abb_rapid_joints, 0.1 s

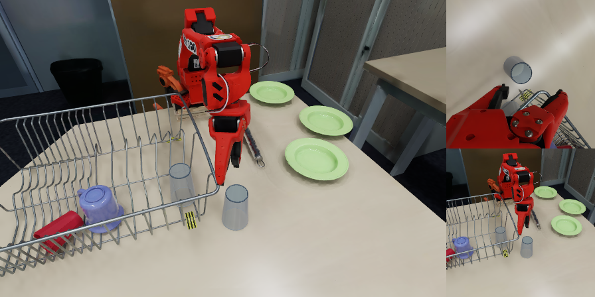R joints -1 34 -37 78 -32, 306 -6 107, 29 1 -96, 79 -56 24, 56. Camera 562 -98 382, -72 22 -66, 28 96 1
MoveAbsJ [-1.0,33.5,-37.1,77.7,-32.3], vmax, fine, tool0;
g_MoveTo 56.3;

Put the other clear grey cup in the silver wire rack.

MoveAbsJ [-2.1,34.9,-36.3,75.0,-35.1], vmax, fine, tool0;
g_MoveTo 56.7;
